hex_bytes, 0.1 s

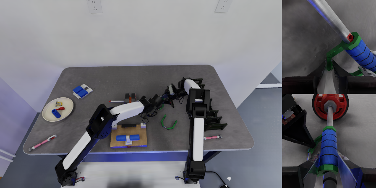R 132 760 583, -86 50 -4, -5 -1 100, 28. L 83 788 537, 18 80 57, 65 -53 54, 8. Camera 815, 0 76 64, 100 0 0

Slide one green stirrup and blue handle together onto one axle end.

807801810800800800FFF80D7EE7FC800800800FFF
